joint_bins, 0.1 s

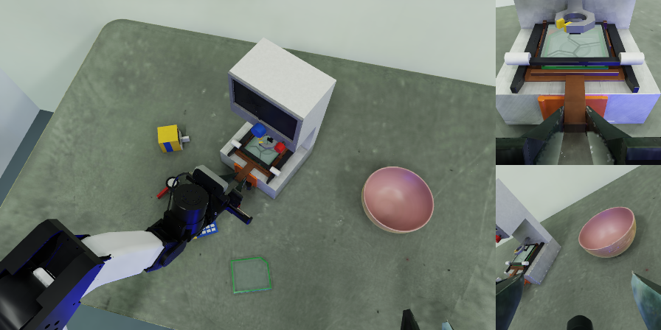R joints 9 11 19 -22 -5 33, 229 -252 200, 93 23 -30, 3 -84 -54, 88. L joints -25 112 44 45 -1 1, 446 102 57, 83 -37 -43, -41 -91 0, 18. Camera 159 7 787, 40 10 -91, 24 -97 -1

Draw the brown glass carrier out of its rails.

128 128 128 128 128 128 255 128 119 115 131 128 128 0
